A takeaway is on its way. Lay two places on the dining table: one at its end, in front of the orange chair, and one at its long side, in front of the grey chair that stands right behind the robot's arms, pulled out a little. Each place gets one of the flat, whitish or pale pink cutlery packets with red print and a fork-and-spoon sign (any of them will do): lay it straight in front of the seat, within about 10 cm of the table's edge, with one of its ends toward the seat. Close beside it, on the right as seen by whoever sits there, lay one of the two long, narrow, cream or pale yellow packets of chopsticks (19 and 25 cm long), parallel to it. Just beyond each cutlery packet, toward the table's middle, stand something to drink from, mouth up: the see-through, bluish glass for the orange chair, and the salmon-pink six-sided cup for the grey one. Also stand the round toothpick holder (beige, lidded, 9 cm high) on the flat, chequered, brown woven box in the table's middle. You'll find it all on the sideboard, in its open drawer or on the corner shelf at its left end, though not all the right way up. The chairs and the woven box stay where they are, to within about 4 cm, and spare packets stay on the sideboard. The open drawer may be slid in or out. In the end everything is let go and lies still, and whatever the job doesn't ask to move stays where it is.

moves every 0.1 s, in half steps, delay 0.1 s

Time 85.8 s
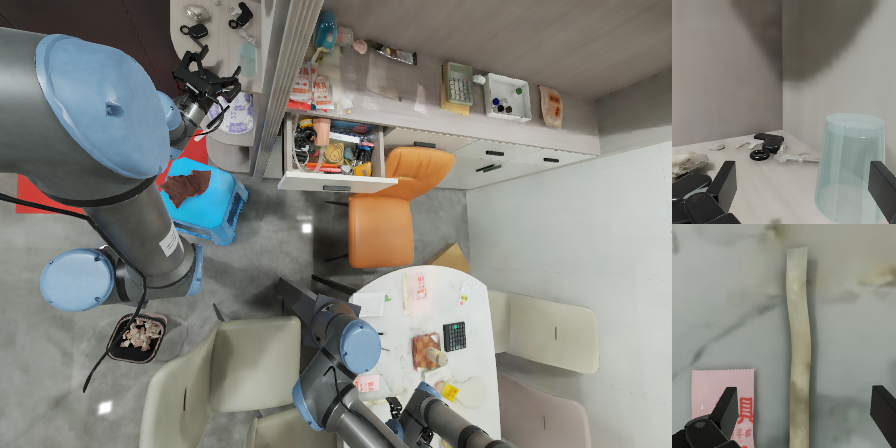C569 R649754086512599500498501400087 L490690383543500590590500457088

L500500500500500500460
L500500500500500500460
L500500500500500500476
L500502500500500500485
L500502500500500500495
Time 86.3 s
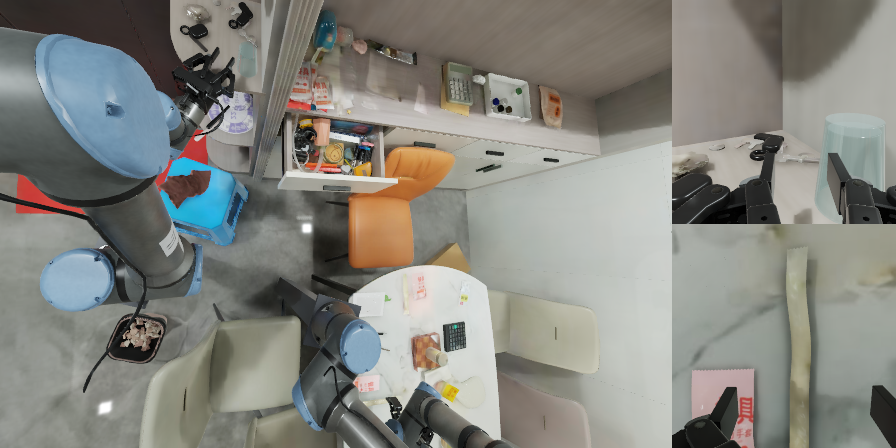C569 R649754086512599500498501400087 L490690383543500590590500457038

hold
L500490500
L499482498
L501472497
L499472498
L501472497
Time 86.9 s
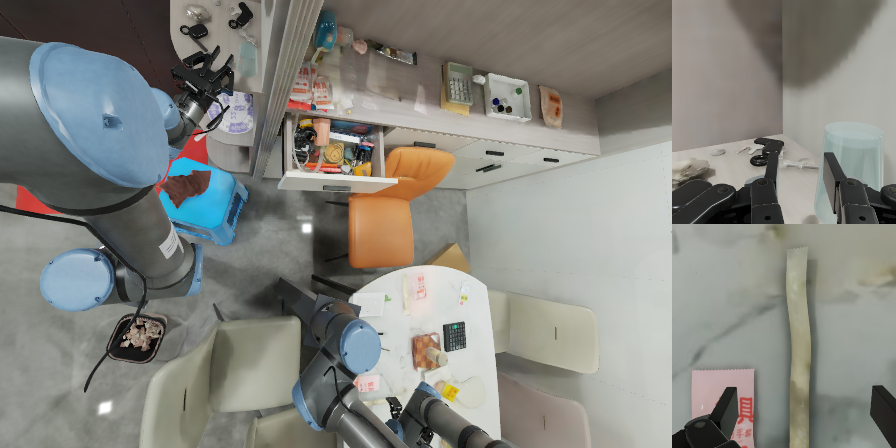C569 R649754086512599500498501400087 L490687382543500590590500457033

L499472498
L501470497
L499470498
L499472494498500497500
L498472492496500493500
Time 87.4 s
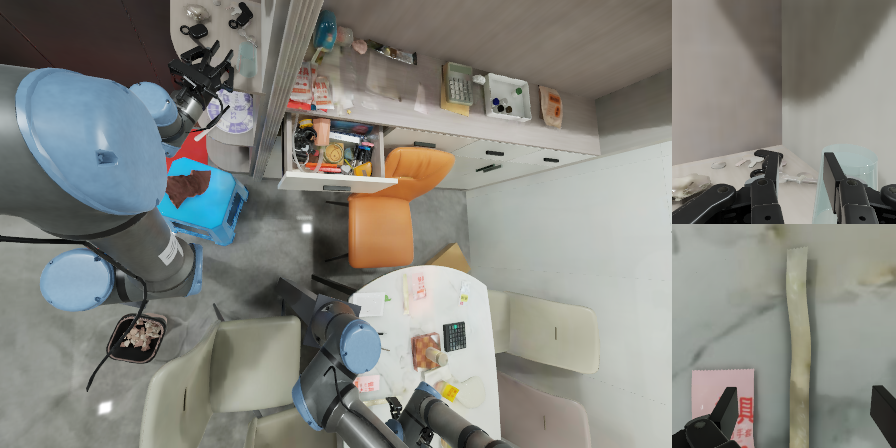C569 R649754086512599500498501400087 L490682382543500590590500457033

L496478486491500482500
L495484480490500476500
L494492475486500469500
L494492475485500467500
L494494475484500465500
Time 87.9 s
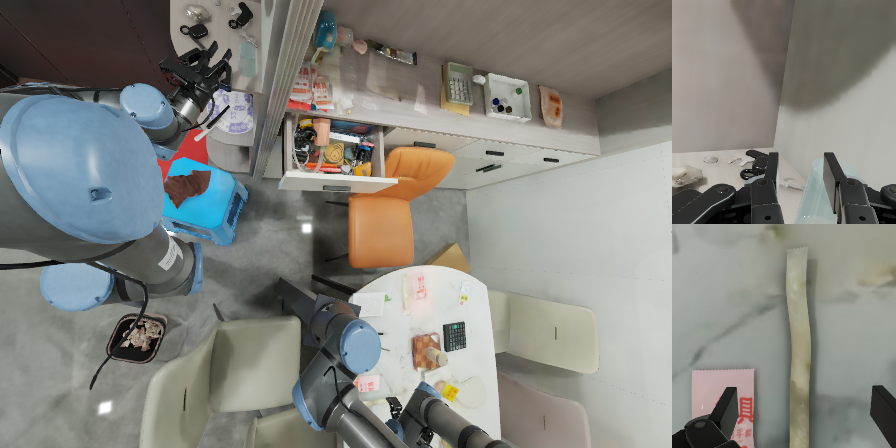C569 R649754086512599500498501400087 L489678378543500590589485458033

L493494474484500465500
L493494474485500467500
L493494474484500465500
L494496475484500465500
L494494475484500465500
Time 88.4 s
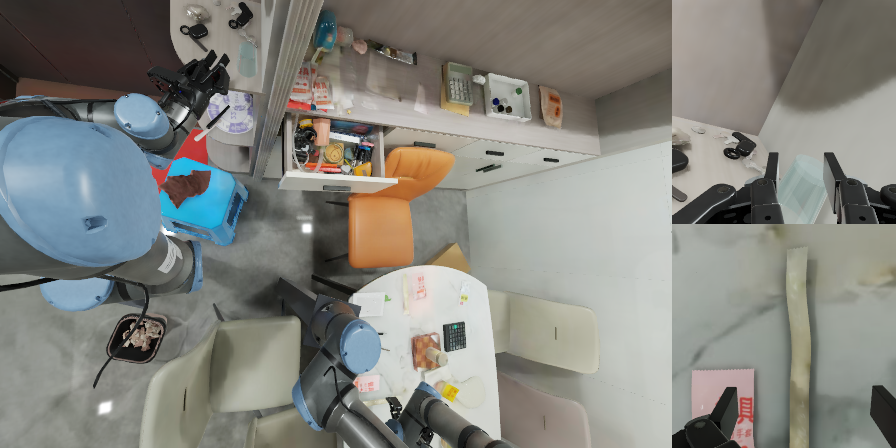C569 R649754086512599500498501400087 L488677372543500590580453462033

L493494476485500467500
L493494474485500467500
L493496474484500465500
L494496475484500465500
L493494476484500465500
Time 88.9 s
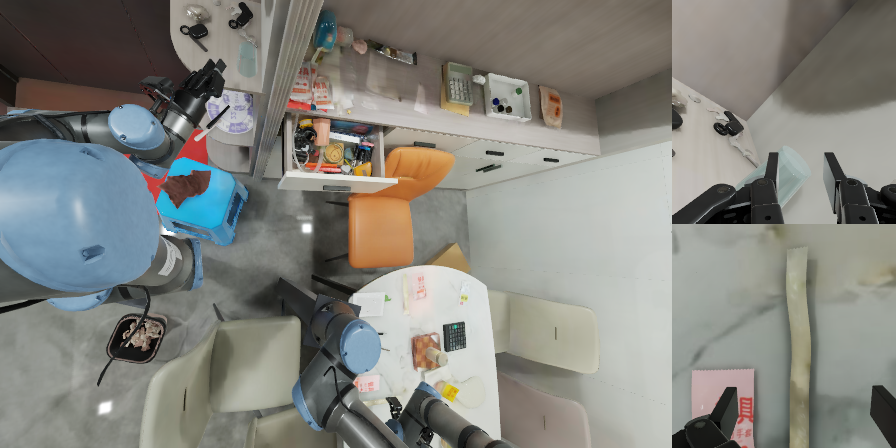C569 R649754086512599500498501400087 L486676367543500590566432469033

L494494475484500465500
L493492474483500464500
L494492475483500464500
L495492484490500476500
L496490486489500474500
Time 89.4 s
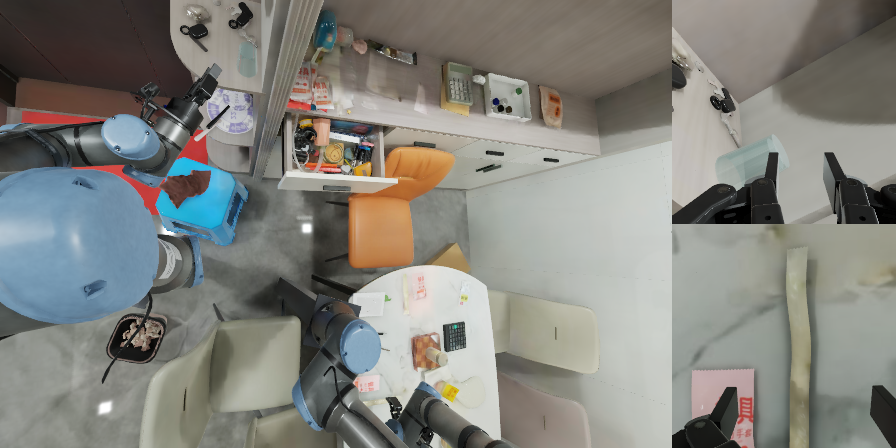C569 R649754086512599500498501400087 L485675361543500590542411480033

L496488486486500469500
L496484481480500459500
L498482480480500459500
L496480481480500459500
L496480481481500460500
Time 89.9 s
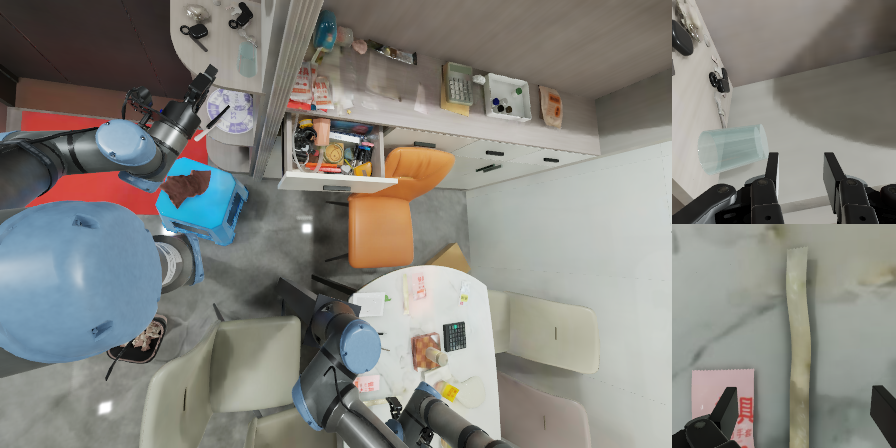C569 R649754086512599500498501400087 L484672357543500590516402492033

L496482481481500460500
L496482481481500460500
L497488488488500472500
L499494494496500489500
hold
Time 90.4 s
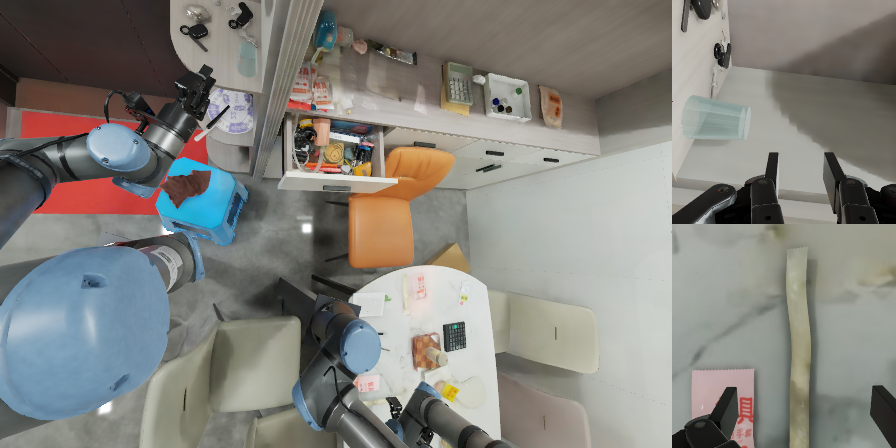C569 R649754086512599500498501400087 L483668354543500590489401505033

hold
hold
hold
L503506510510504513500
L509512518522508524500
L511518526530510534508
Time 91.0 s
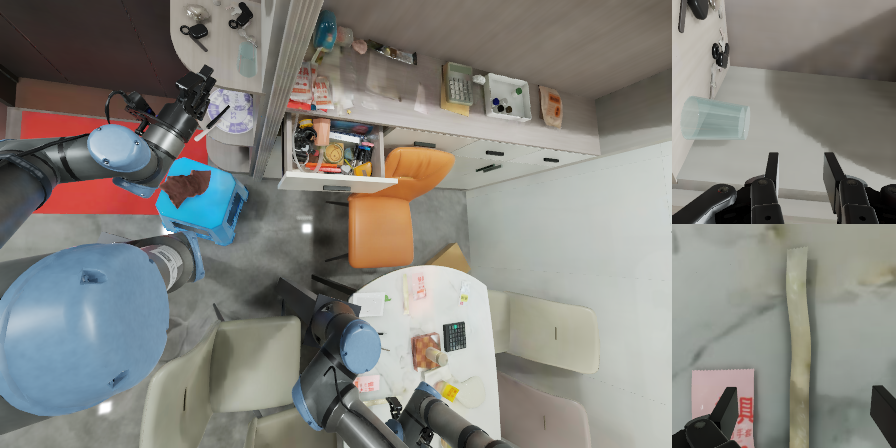C569 R649754086512599500498501400087 L484669354544499590493400502033

L511516526530510534508
L511518526530510534511
L511518526530510534500
L510518524530510534507
L508516525528510535500
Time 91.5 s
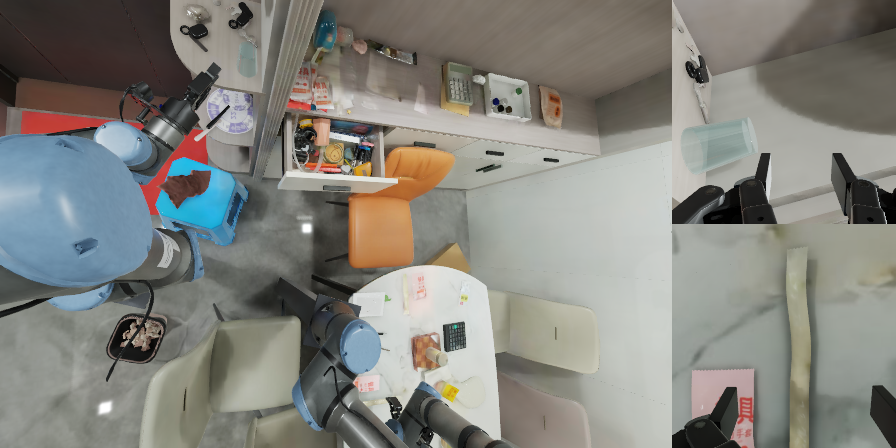C569 R649754086512599500498501400087 L486673360553491584519404478044

L508516525528510535508
L511518526530510534500
L511518526530510534508
L511520526530512534500
L510518524530510534507
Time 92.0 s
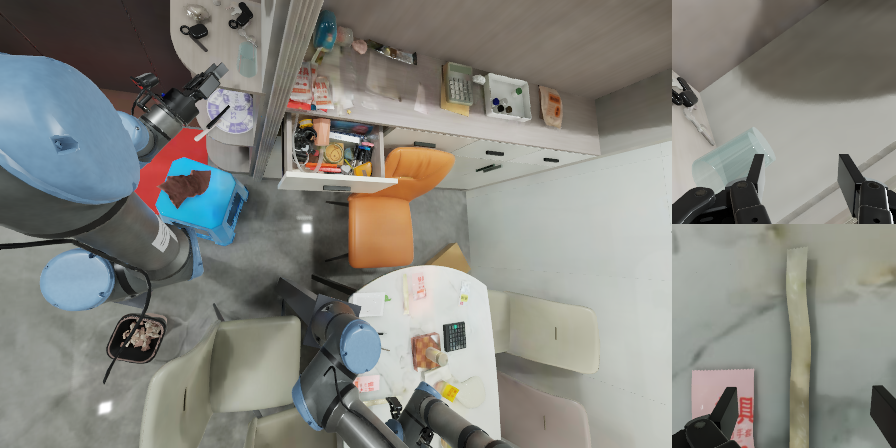C569 R649754086512599500498501400087 L489676365562488577540420455054

L510518524530510534500
L510518524530510534507
L510518524527510533500
L508514516518508522500
L507510515516506518505
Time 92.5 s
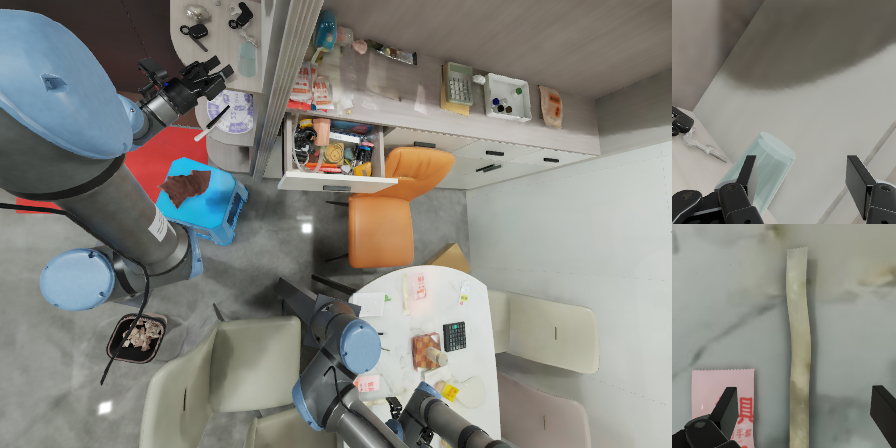C569 R649754086512599500498501400087 L491680371571489569553445436062

L507512515517506520500
L506512517518506522500
L507512515517506520500
L506510513516506518500
L506512513516506518500
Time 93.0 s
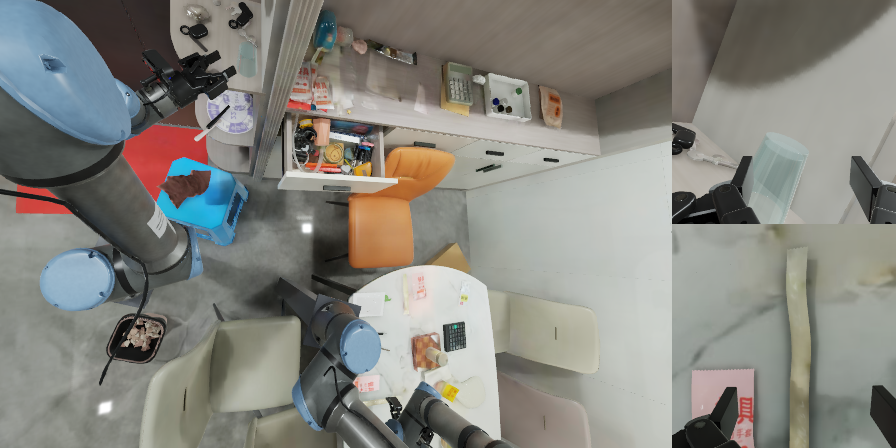C569 R649754086512599500498501400087 L493682374576492564558462427067

L504510511514506515500
L504510511513504513507
L505508509510504513507
L505508509510504513507
L505506509509504511500
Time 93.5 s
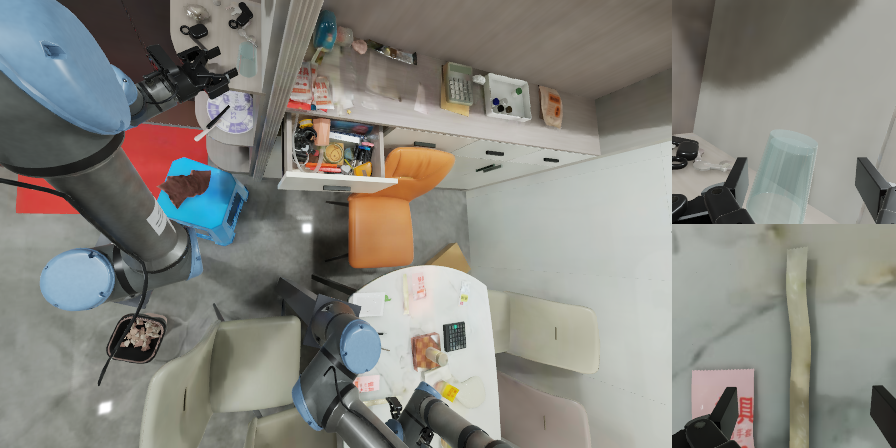C569 R649754086512599500498501400087 L494684376579495561558477422074

L504506507508504509500
L504506507508502509500
L503506505506502506500
L501506506506502506500
L501504506505502504500
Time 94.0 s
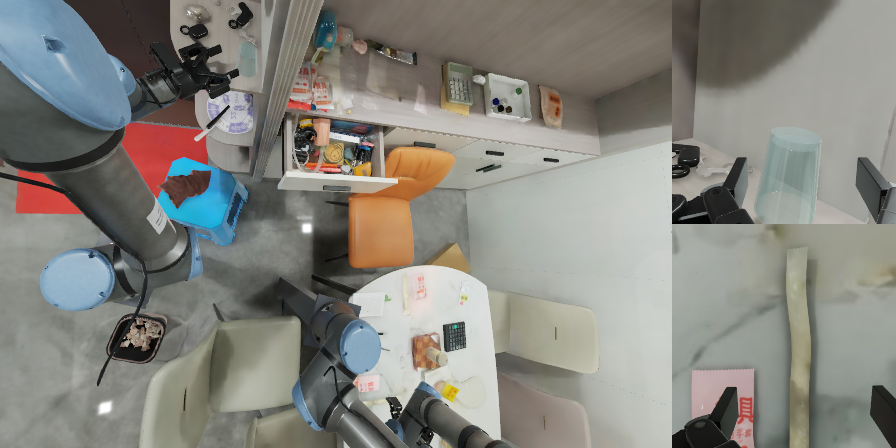C569 R649754086512599500498501400087 L494686378581496559558486420074

L503504505506502506500
L502504503504502507500
L502504503504502507500
L500504504504502507500
L501504506506502506500
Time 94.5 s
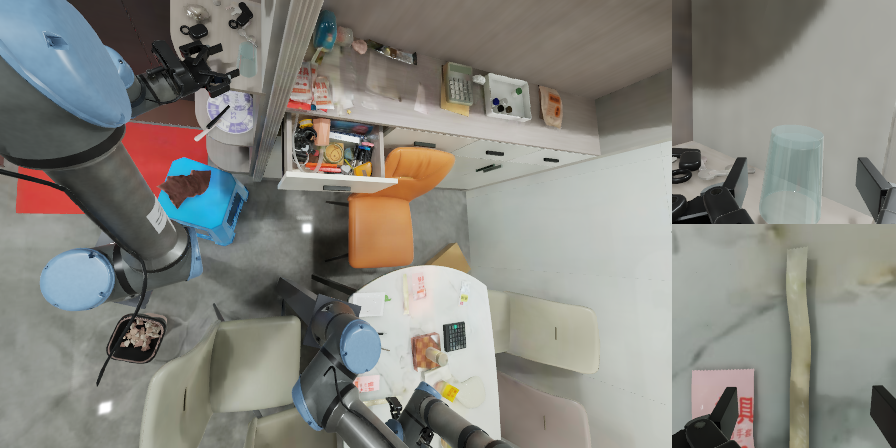C569 R649754086512599500498501400087 L495686379582498557557492418074

L501504506506502506500
L503504505506502506500
L502504503503502505500
L503504505504502507500
L502504503503502505500
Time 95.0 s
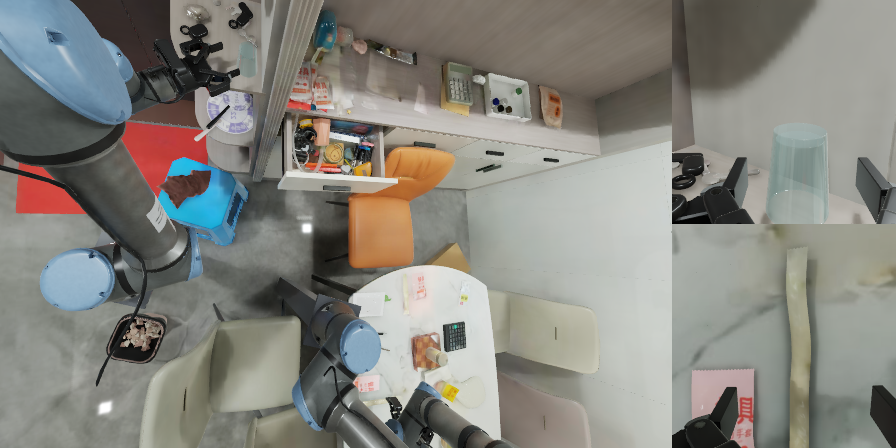C569 R649754086512599500498501400087 L495687380583499556556497417074

L502504503
hold
hold
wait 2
L510502505
L519504512
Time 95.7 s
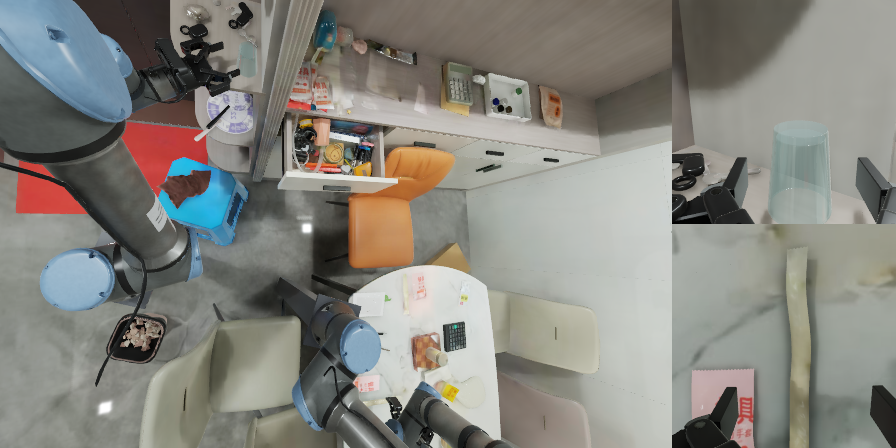C569 R649754086512599500498501400087 L495687380583501556556500417074

L526506517
L527506518
L526506517
L526506517
L525506515
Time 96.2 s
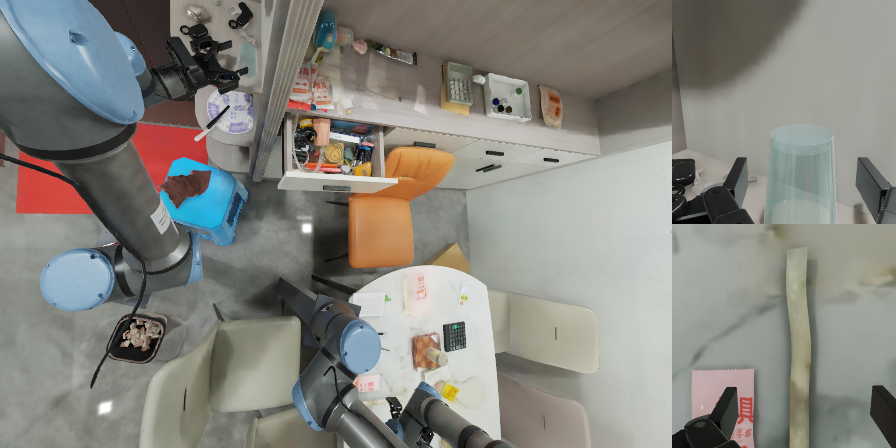C569 R649754086512599500498501400087 L501688384583501555555500417074

L526506517
L526506517
L526506517
L515504510
L505502504
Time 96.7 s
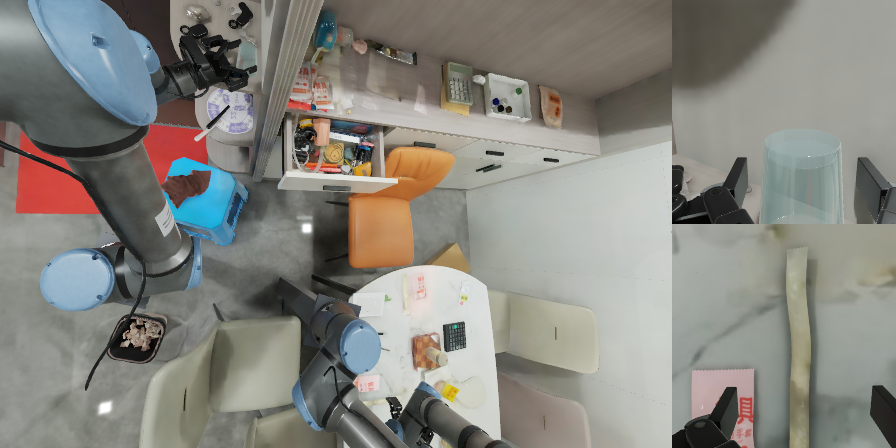C569 R649754086512599500498501400087 L507690387583501555555500417074

L500500500500500500460
L500502500500500500460
L500502500500500500460
L500502500500500500474
L500500500500500500479
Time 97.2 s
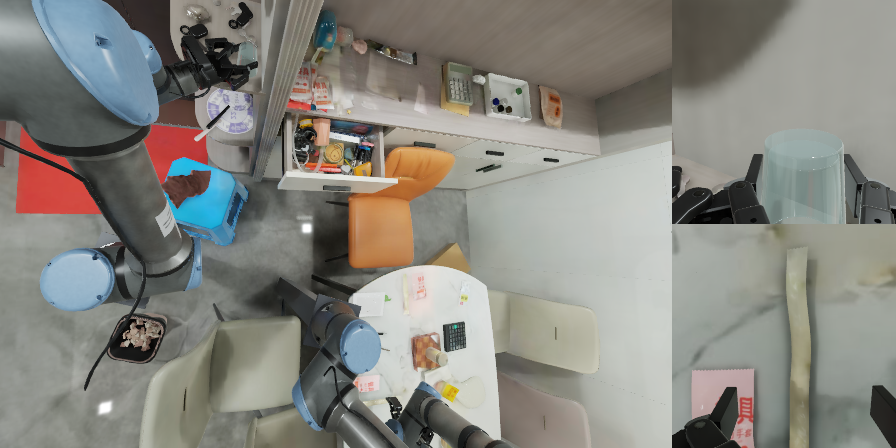C569 R649754086512599500498501400087 L508690387583501555555500417054

L500500500500500500479
L496490498500500500479
L491478496
L489468493
L486466492
L488468491
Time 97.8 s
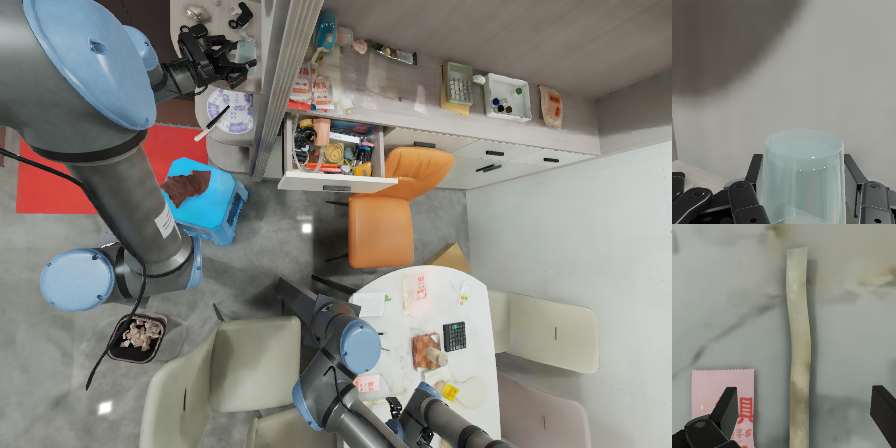C569 R649754086512599500498501400087 L506687387583501555555500417054

L486468492
L489468493
L489466493
L491474493
L495486496
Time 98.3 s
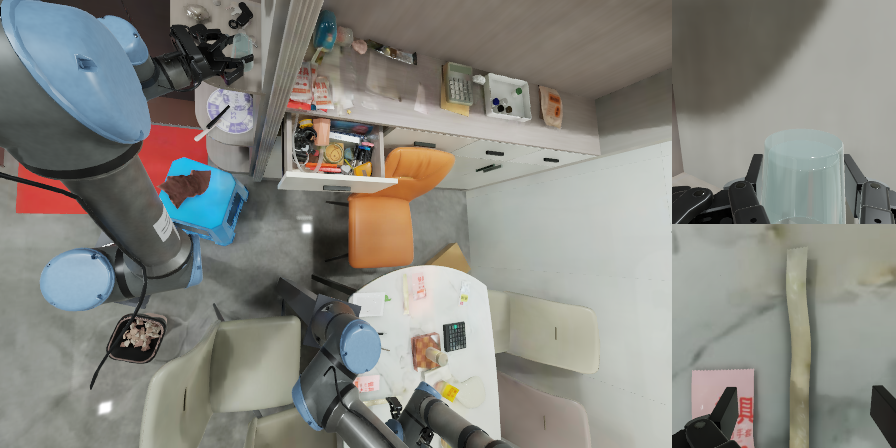C569 R649754086512599500498501400087 L504680385583501555555500417054

L497496499
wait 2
L497496499499498498490
L495492496494498494490
L493488488487496489490
L489484481479494485490
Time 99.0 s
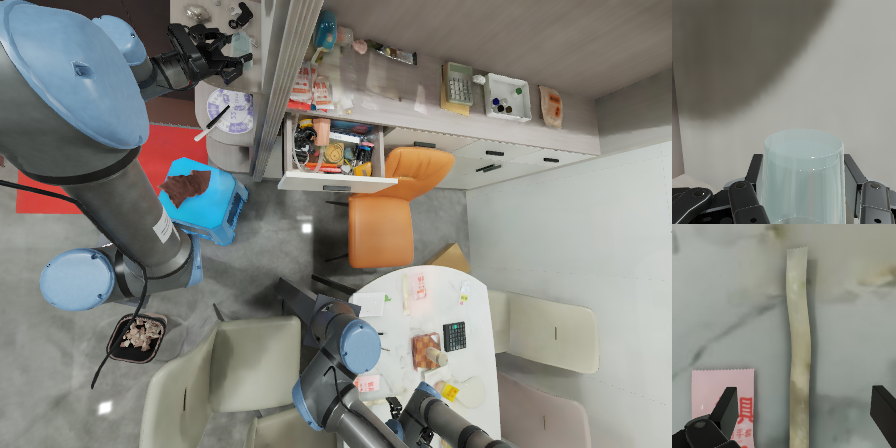C569 R649754086512599500498500400087 L503678384583500556556497417054

L485480474471490480490
L481476469467488476490
L481474465462486472490
L480476459459486466490
L478476455457484463490
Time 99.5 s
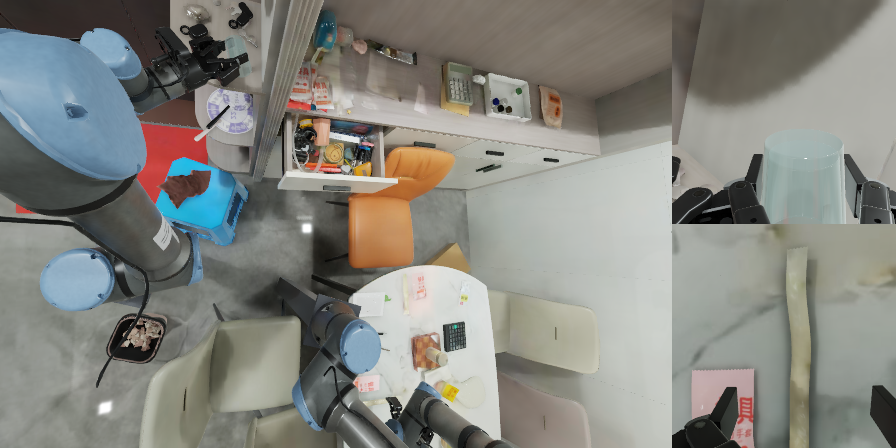C569 R649754086512599500498500400087 L500674377578500562559467426054

L476478452455484460490
L477478451455484460490
L478482448455484457490
L479484445457484456490
L479488445458484453490
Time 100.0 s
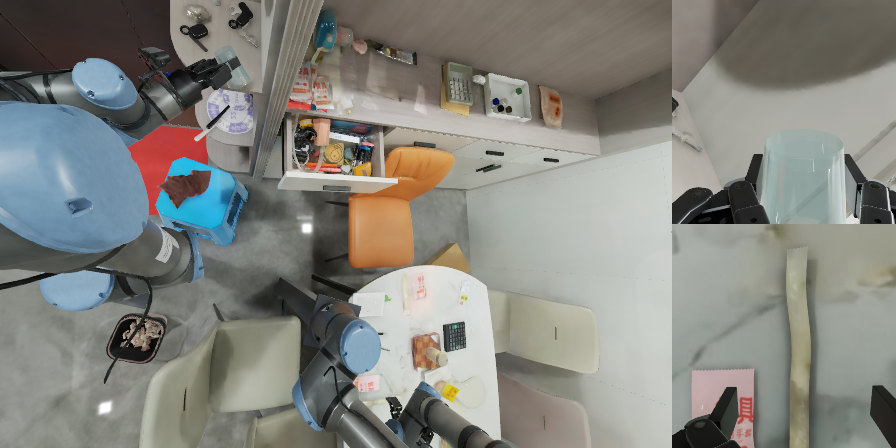C569 R649754086512599500498500400087 L495670366570500572549427452054

L478492448460484454490
L480496451464484456490
L482498455469486460490
L486498457471488464490
L487500463476490468490
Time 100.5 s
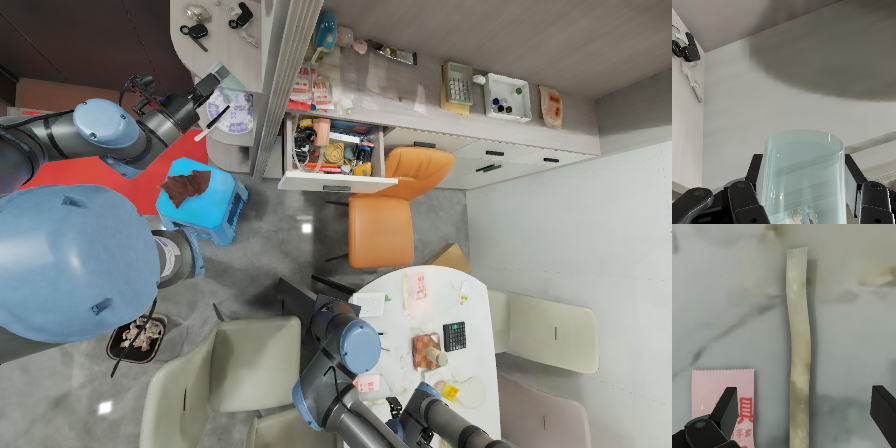C569 R649754086512599500498500400087 L491669356562500579526406480054

L490502471482490474490
L492502479486492480490
L496500486493496488490
L498500492497498495490
hold
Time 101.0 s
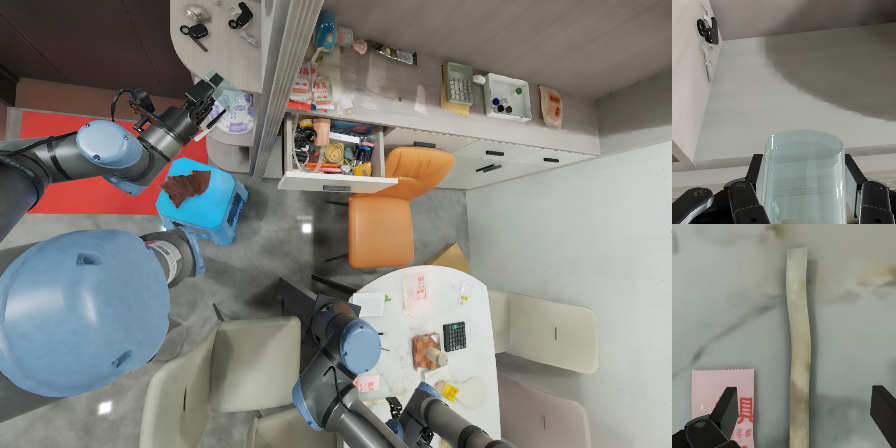C569 R649754086512599500498500400087 L489669349556500583508400495054

hold
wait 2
L504500500499502498490
L514500496494504494490
L531500493490508487490
L547502488486510480490
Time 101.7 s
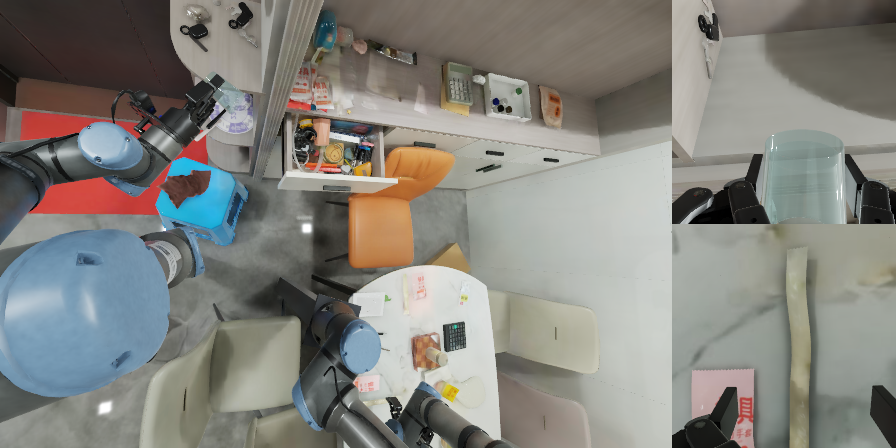C569 R649754086512599500498500400087 L489669349557500582506400496054

L561502484483514475490
L574504479478518471490
L587504473473520467490
L596508466467522464490
L605508458463524462490
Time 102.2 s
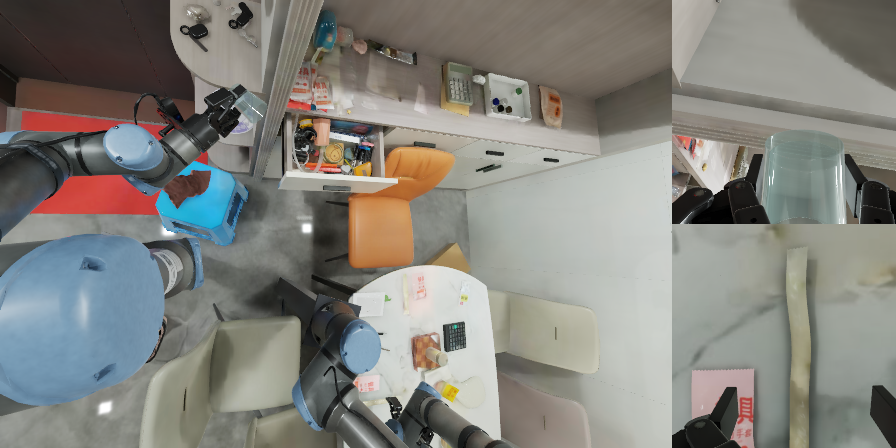C569 R649754086512599500498500400087 L506670344567500574484402514054

L610510450460526461490
L617510441456528461490
L619512433454528462490
L621512425451528464490
L620516416449528465490
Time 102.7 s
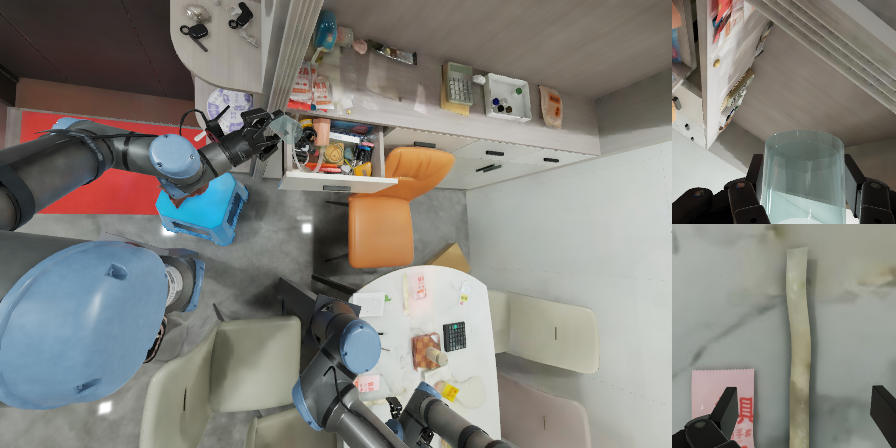C569 R649754086512599500498500400087 L529672333580500560465419547054

L615514412446528469490
L611516405447528471490
L603516403447528474490
L596518400449526477490
L585516404452524482490
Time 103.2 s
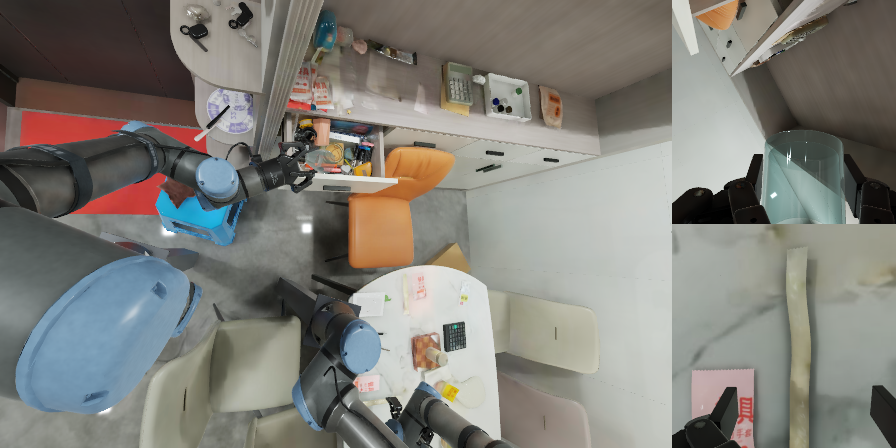C569 R649754086512599500498500400087 L557676310592500539464459584054

L577516407456522485490
L565514414460520487490
L554514423466516490490
L543510439473512493490
L530508454479510496490
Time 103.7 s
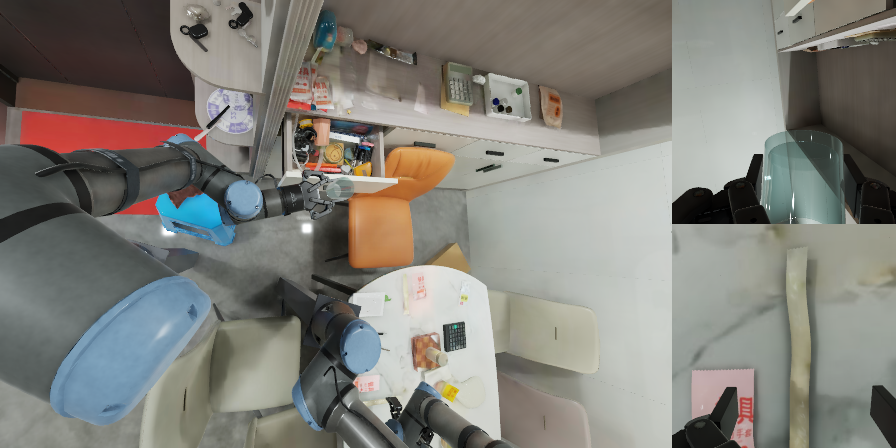C569 R649754086512599500498500400087 L572679290597500524476492597054

L518504473486506497490
L509502488495504499490
L503502498
hold
hold
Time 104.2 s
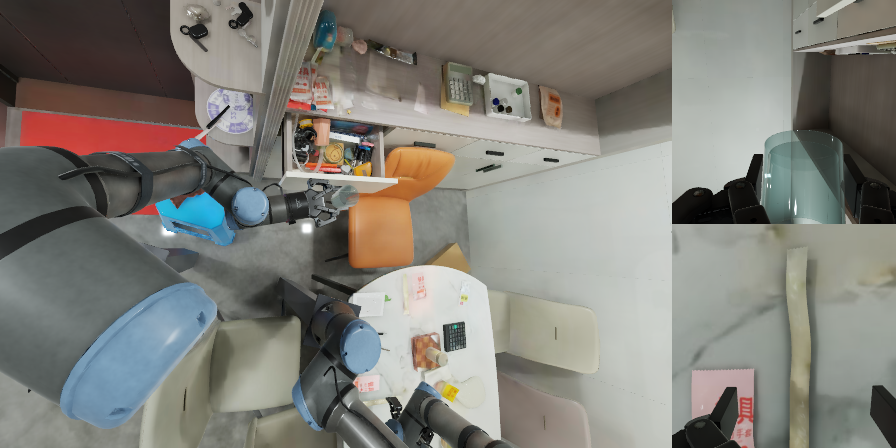C569 R649754086512599500498500400087 L576680285598500520480500598054

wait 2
R504498502
R516494511
R535488523500496500500
R555482537500492500500
R573476552501490502500
R590470567501488502500
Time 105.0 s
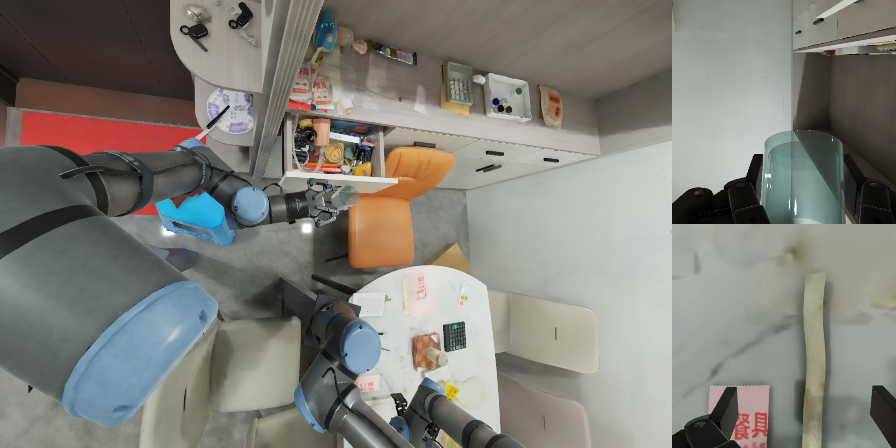C569 R656752091512599501501501400087 L576680285598500520480500598054

R601464586501486502500
R608458605501484502500
R612452624501484502500
R614448644501482502500
R611444664501480502500
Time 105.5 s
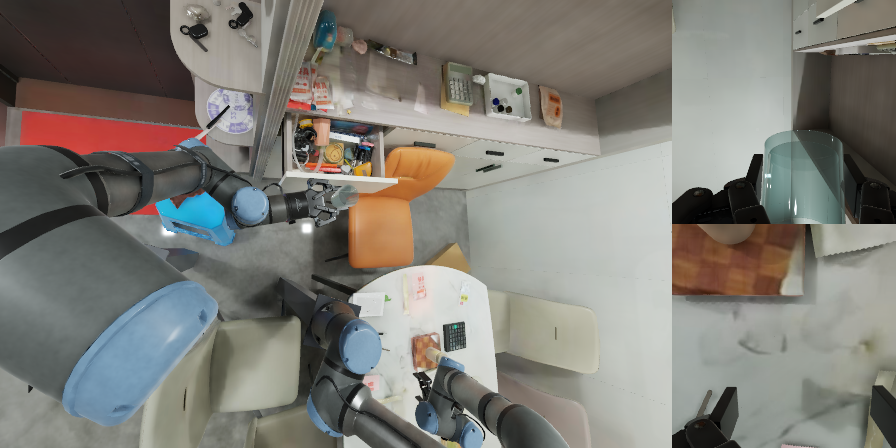C569 R679743113510599503513502401087 L576680285598500520480500598054

R605438686502478503500
R593434705502476503500
R576430723500476504500
R554428736499474503500
R533424749499474503500
